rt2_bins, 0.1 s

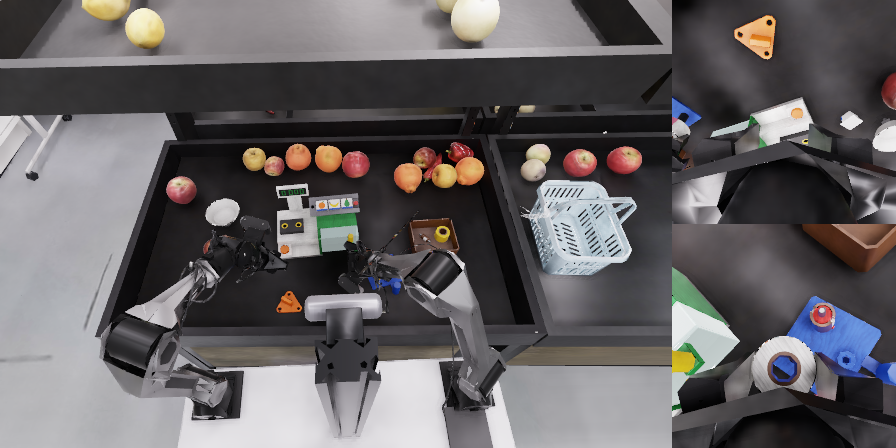R 356 -99 83, 50 -19 -85, -64 -74 -20, 54. L 304 180 204, 37 -15 -92, 34 94 -2, 50. Camera -160 -4 1084, 54 0 -84, -3 -100 -2

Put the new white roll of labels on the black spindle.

0 128 128 128 129 128 128 215 128 128 129 128 127 129 108
